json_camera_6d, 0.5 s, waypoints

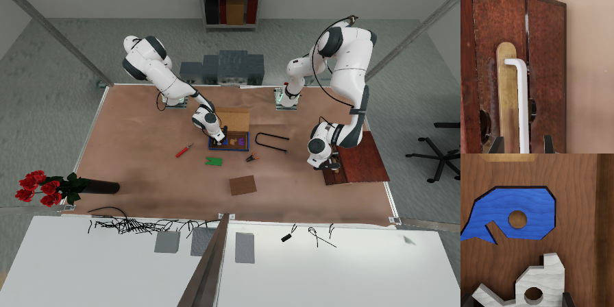R -114 -108 1134, 2 30 95, -8 95 -30, 73. L 625 29 874, 66 21 73, -75 22 62, 35. Camera 1063, -1 -31 -95
{"right": {"position": [-0.114, -0.108, 1.134], "rotation": [0.997, 0.073, -0.039, -0.082, 0.951, -0.299], "gripper": 0.073}, "left": {"position": [0.625, 0.029, 0.874], "rotation": [0.033, 0.952, -0.303, -0.755, 0.223, 0.617], "gripper": 0.035}}

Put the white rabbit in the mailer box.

{"right": {"position": [-0.116, -0.111, 1.130], "rotation": [0.997, 0.074, -0.037, -0.082, 0.949, -0.303], "gripper": 0.033}, "left": {"position": [0.625, 0.029, 0.874], "rotation": [0.033, 0.952, -0.303, -0.755, 0.223, 0.617], "gripper": 0.035}}
